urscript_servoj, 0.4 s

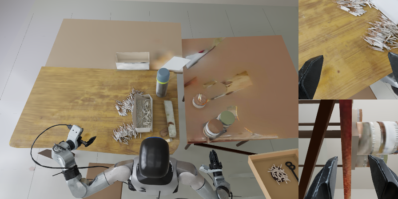R joints 38 -49 -3 25 -59 -35 -65, 137 -337 1, 99 14 -2, 2 -1 100, 39. L joints 58 71 89 -3 -48 43 -82, 162 347 173, 68 -42 -60, -48 -87 6, 82. Camera -107 21 1093, 46 2 -89, 5 -100 0
servoj([0.6559, -0.8564, -0.0592, 0.4349, -1.0256, -0.6173, -1.1343]) # right
rq_move(133) # right
servoj([1.0081, 1.2306, 1.5609, -0.0602, -0.8380, 0.7523, -1.4278]) # left
rq_move(0) # left

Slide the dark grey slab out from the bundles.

servoj([0.6303, -0.8363, -0.0779, 0.2740, -0.9546, -0.5268, -0.9487]) # right
rq_move(154) # right
